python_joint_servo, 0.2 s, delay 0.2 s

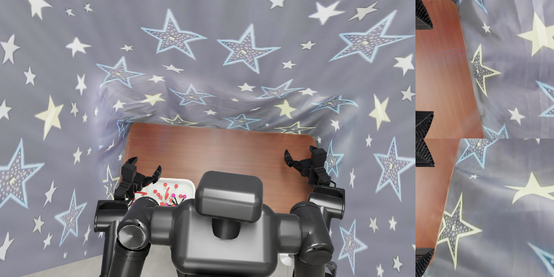R joints 32 -12 -23 -130 -7 40 29, 372 -345 200, 79 19 -58, 23 -97 0, 105. L joints 55 14 25 -135 15 22 -26, 266 322 199, 78 -26 -58, -29 -96 3, 105. Camera 3 49 1396, 31 1 -95, 6 -100 1
right.servo_j([0.555, -0.214, -0.402, -2.269, -0.127, 0.690, 0.512])
right.gripper.move(0.105)
left.servo_j([0.968, 0.243, 0.441, -2.348, 0.266, 0.376, -0.458])
left.gripper.move(0.105)

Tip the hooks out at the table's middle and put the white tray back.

left.servo_j([0.873, 0.407, 0.372, -2.313, 0.106, 0.374, -0.694])
